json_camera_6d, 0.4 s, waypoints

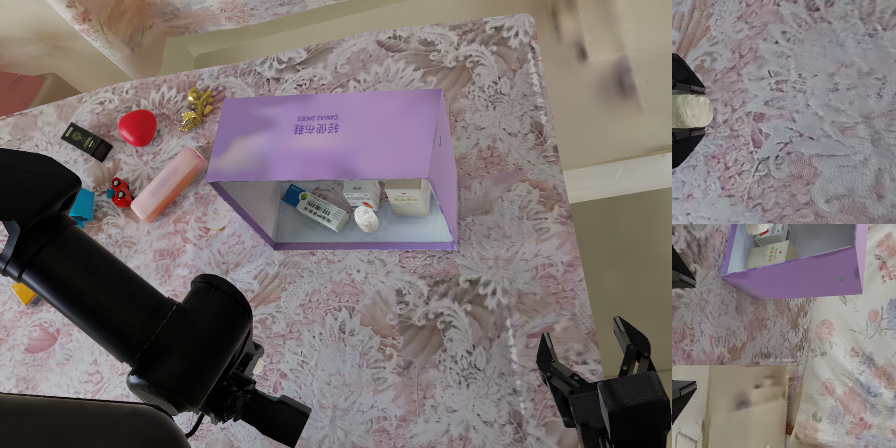R 272 124 666, -3 -67 74, 95 -26 -20, 69. L -129 201 881, 15 8 99, -45 89 -1, 25. Camera 890, -27 -30 -91
{"right": {"position": [0.272, 0.124, 0.666], "rotation": [-0.325, -0.699, -0.637, 0.945, -0.259, -0.198], "gripper": 0.069}, "left": {"position": [-0.129, 0.201, 0.881], "rotation": [0.881, 0.443, -0.168, -0.450, 0.893, -0.006], "gripper": 0.025}}

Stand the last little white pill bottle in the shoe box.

{"right": {"position": [0.273, 0.124, 0.666], "rotation": [-0.325, -0.699, -0.637, 0.945, -0.259, -0.198], "gripper": 0.070}, "left": {"position": [-0.118, 0.168, 0.889], "rotation": [0.937, 0.079, -0.341, -0.055, 0.995, 0.080], "gripper": 0.000}}
